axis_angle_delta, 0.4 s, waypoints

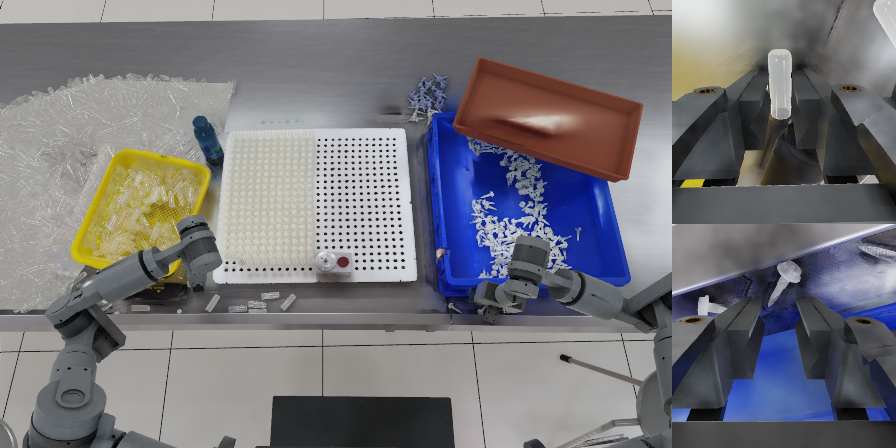R 371 -294 29, 21 -7 -97, 30 95 -1, 21. L 423 435 19, -1 24 -97, -96 -28 -6, 13. Camera 7 45 1271, 42 2 -91, 1 -100 -2

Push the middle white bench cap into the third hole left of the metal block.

right position: 0.1 0.1 -1.2; rotation: -0.14 0.76 -0.63 0.3; gripper: 2.0
left rotation: -0.41 0.67 -0.61 0.1; gripper: 0.0
